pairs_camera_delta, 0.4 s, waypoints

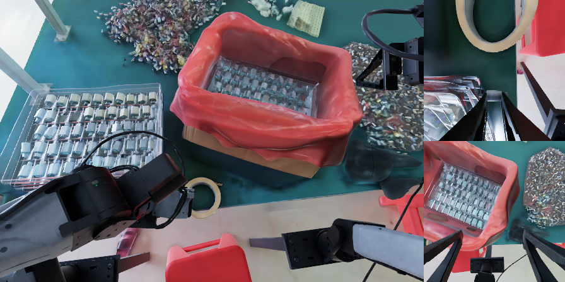R 326 -116 361, -10 -2 99, 99 -6 10, 98. L -143 135 471, -5 20 98, -5 98 -20, 25. Camera 550, 6 -45 -89

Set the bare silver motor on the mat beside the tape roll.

R: position x=+0 y=+0 z=+0 | L: position x=+2 y=+6 z=+4 rotation rx=-0.1 ry=-0.1 rz=+1.1 grip=-4
